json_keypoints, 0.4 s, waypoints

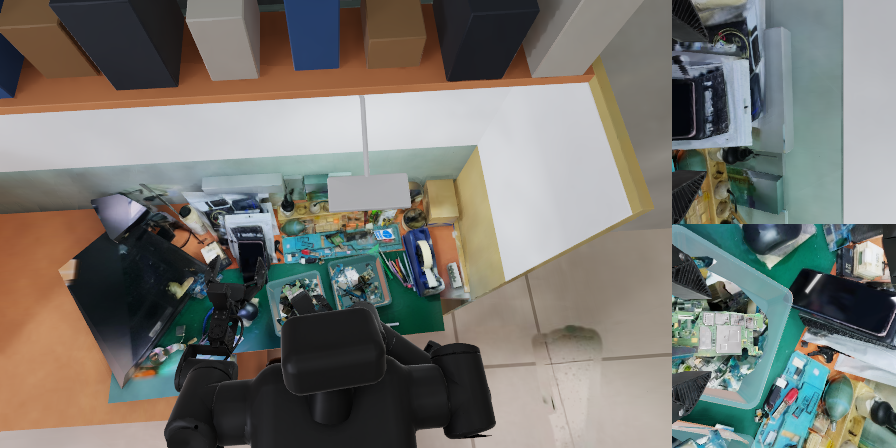R 236 66 96, 51 31 -80, 53 -85 1, 66. L 374 234 202, 95 -12 -28, -12 -99 -1, 108. Camera 52 -16 1270, 34 -1 -94, -6 -100 -1
{"right": {"points": [174.5, 28.6, 192.2, 213.2, 102.1, 95.5, 258.5, 29.2, 96.4]}, "left": {"points": [259.6, 248.2, 235.5, 366.0, 170.7, 201.1, 381.7, 297.7, 201.9]}}

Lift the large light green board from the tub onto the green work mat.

{"right": {"points": [173.2, 34.0, 191.1, 210.8, 108.0, 94.3, 256.4, 35.2, 94.6]}}
